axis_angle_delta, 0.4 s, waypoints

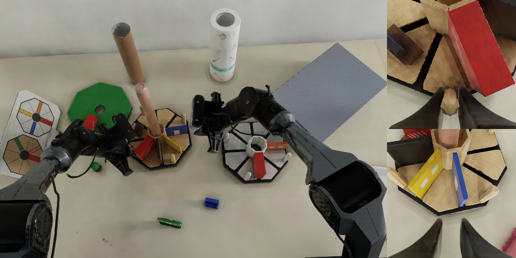R 391 2 104, 9 54 -83, 99 -12 3, 17. L 357 207 53, 20 -35 -92, -87 -48 -1, 13. Camera 70 22 865, 39 0 -92, -5 -100 -2

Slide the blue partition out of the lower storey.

right position: 0.4 1.0 -0.2; rotation: -0.04 0.20 0.98 5.7; gripper: 1.7
left position: 0.6 0.4 0.3; rotation: -0.08 0.05 -1.00 7.1; gripper: 0.0
